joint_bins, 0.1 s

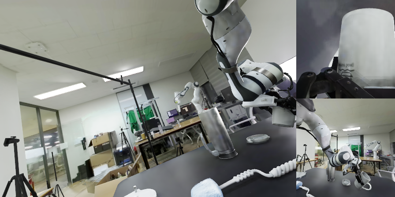R joints 24 53 -37 -111 21 171 62, 651 -223 84, 24 -42 -87, 97 20 17, 82. Camera 21 411 263, 98 -3 21, 5 -94 -34

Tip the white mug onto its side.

119 127 133 135 133 114 127 121
